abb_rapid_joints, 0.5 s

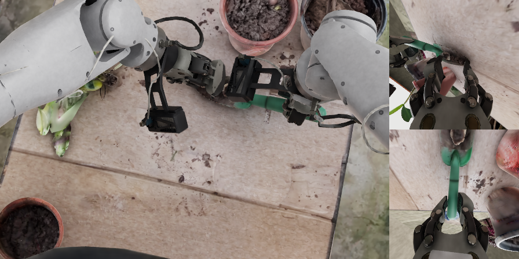R joints 2 -75 -32 -59 -13 -40 46, 472 -106 58, -6 11 -99, 100 -1 -6, 23. L joints 26 -71 -9 -48 153 -5 50, 483 44 37, 2 -64 -77, -4 77 -64, 45. Camera 202 -6 1024, 19 5 -98, 25 -97 0
T_ROB_R: MoveAbsJ [2.3,-74.8,-32.1,-59.2,-12.7,-39.6,46.0], vmax, fine, tool0;
T_ROB_R: g_MoveTo 23.1;
T_ROB_L: MoveAbsJ [25.8,-71.2,-8.6,-47.6,152.7,-5.2,49.7], vmax, fine, tool0;
T_ROB_L: g_MoveTo 44.6;

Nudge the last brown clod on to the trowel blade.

T_ROB_R: MoveAbsJ [2.3,-71.0,-31.5,-61.3,-15.8,-40.8,40.3], vmax, fine, tool0;
T_ROB_R: g_MoveTo 0.0;
T_ROB_L: MoveAbsJ [24.1,-67.0,-8.7,-50.2,152.6,-3.7,52.9], vmax, fine, tool0;
T_ROB_L: g_MoveTo 45.0;
